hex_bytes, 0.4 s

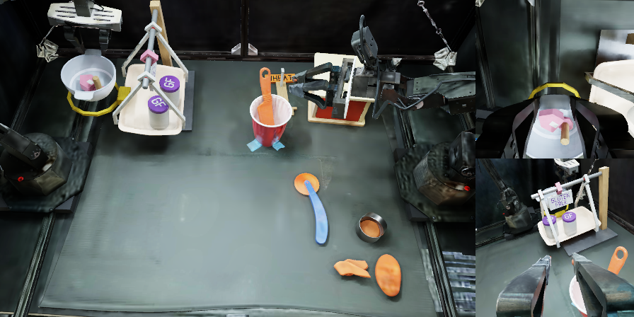R 116 552 513, -95 14 28, 30 20 93, 22. L -347 636 695, -13 99 0, 99 13 3, 37. Camera 812, 0 85 52, 100 0 0

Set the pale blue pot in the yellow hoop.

800800800800800800A407F58038777EA7C5807FFF
